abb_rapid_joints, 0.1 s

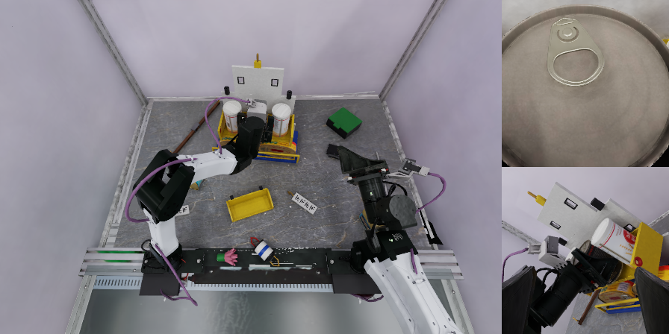R joints 14 17 13 18 5 57, 251 -229 289, 96 14 23, 27 -50 -82, 76. L joints -41 110 67 25 -31 -7, 458 20 159, 95 -15 -26, -16 -99 -2, 72. Camera -108 16 857, 49 3 -87, 1 -100 -3
T_ROB_R: MoveAbsJ [13.6,17.0,12.9,17.9,4.9,56.7], vmax, fine, tool0;
T_ROB_R: g_MoveTo 75.6;
T_ROB_L: MoveAbsJ [-41.2,109.8,67.5,24.8,-30.7,-7.4], vmax, fine, tool0;
T_ROB_L: g_MoveTo 71.9;

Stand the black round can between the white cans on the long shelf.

T_ROB_R: g_MoveTo 75.3;
T_ROB_L: MoveAbsJ [-40.7,110.4,69.2,25.3,-31.5,-8.0], vmax, fine, tool0;
T_ROB_L: g_MoveTo 31.0;
